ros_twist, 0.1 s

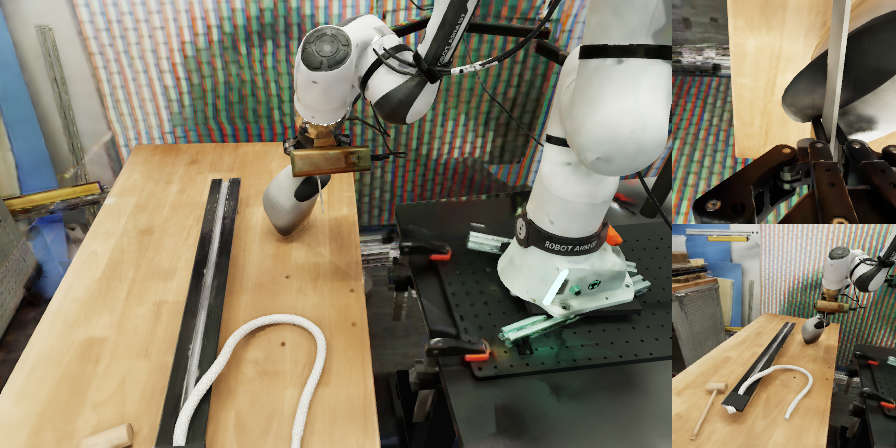R 388 -251 167, 6 -50 -86, 99 11 0, 4. Camera 383 576 707, -3 -76 -65, -100 4 0

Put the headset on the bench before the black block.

twist: {linear: {x: 0.003, y: -0.003, z: 0.000}, angular: {x: 0.00, y: 0.00, z: 0.00}}
gripper: {position: 0.000}
